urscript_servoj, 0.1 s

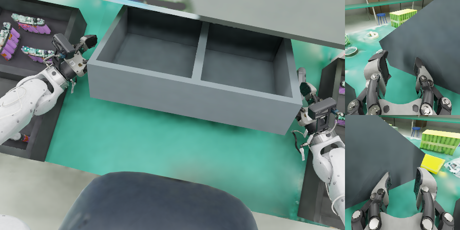R joints -50 -30 26 -71 -35 -20 -36, 541 -303 219, 81 58 -1, 58 -81 3, 46. L joints 48 -36 -21 -65 35 -19 41, 541 307 218, 82 -58 -1, -58 -82 -2, 46. Camera 193 -3 1068, 21 5 -98, 23 -97 0
servoj([-0.8666, -0.5286, 0.4461, -1.2341, -0.6135, -0.3438, -0.6250]) # right
rq_move(159) # right
servoj([0.8429, -0.6209, -0.3662, -1.1342, 0.6153, -0.3255, 0.7230]) # left
rq_move(158) # left

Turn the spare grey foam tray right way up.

servoj([-0.8649, -0.6355, 0.4683, -1.1000, -0.7097, -0.3813, -0.7222]) # right
rq_move(154) # right
servoj([0.8245, -0.7269, -0.3569, -0.9869, 0.6827, -0.3606, 0.8363]) # left
rq_move(153) # left
